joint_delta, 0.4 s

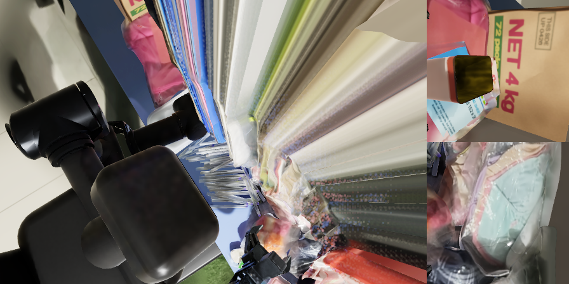R joints 58 -10 -3 -144 -5 30 3, 251 -228 148, 80 12 -59, 16 -99 1, 107. L joints 9 2 -8 -98 21 -8 83, 372 373 151, 24 91 -34, 97 -20 14, 107. Camera 160 -32 1087, 10 15 -98, 84 -54 0

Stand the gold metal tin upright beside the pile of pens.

L428498520593497443517500
